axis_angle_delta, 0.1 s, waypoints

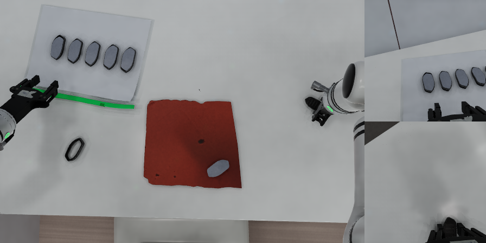R 390 -384 19, 4 -2 -100, -88 48 -5, 27. L 433 251 73, 66 -17 -73, -26 -97 -1, 42. Camera 282 -191 843, 9 14 -99, 3 -99 -14

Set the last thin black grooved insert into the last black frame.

right position: -0.1 0.0 -0.5; rotation: 0.96 -0.26 0.09 0.2; gripper: 2.8
left position: -4.5 -0.5 -0.3; rotation: -0.40 0.56 -0.73 1.4; gripper: 4.3
